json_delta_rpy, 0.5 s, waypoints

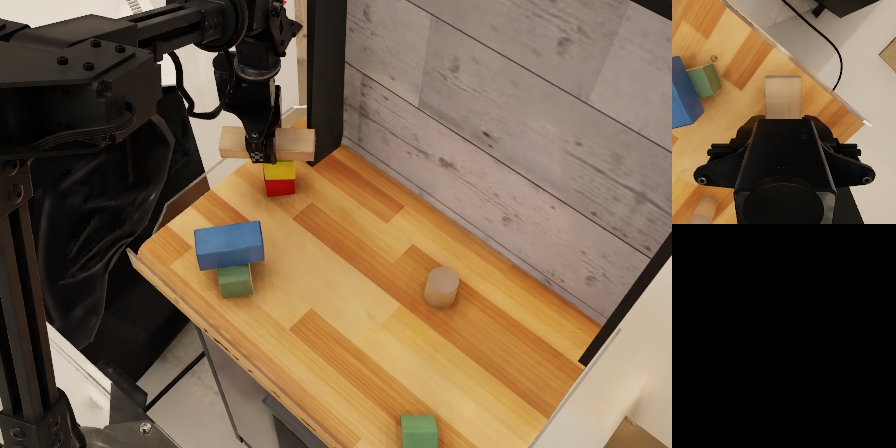R 331 143 75, -1 0 -100, 80 60 -1, 30. Camera 33 -195 597, 42 36 -83, 65 -76 0

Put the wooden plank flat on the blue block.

{"arm": {"position": {"x": -17.1, "y": -8.1, "z": 16.0}, "grip": 0.00}}
